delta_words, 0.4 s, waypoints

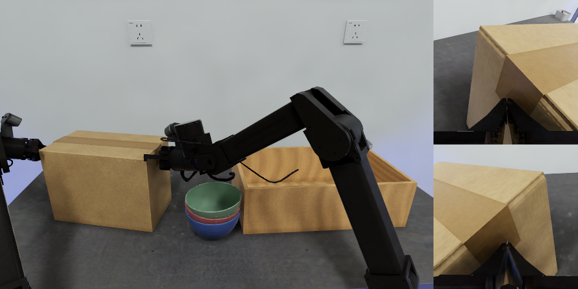R -151 346 744, -62 33 71, 78 32 53, 0. L -464 346 794, 71 35 61, 70 -25 -67, 0. Camera 521, 0 38 93, 100 0 0

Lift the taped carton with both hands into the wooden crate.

R left 7 up 11 near 6 ccw 2 tipleft 1 L right 9 up 11 cw 1 tipright 2
